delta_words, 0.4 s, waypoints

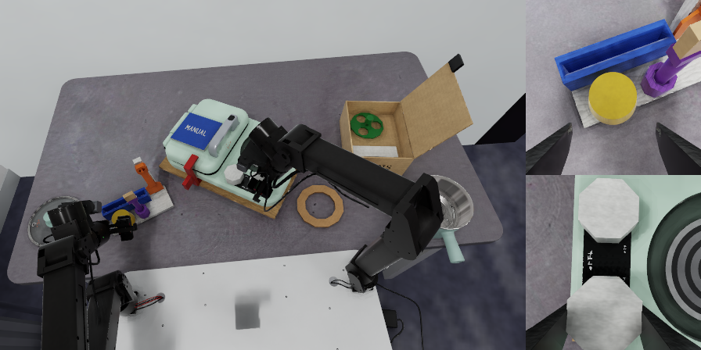R -14 724 398, -33 93 17, 44 0 90, 50. L -403 772 293, -8 82 57, 99 0 14, 65. Camera 865, -1 87 50, 100 1 0

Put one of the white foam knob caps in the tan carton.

R right 1 up 24 near 2 tipaway 0 close 11 L right 0 open 1
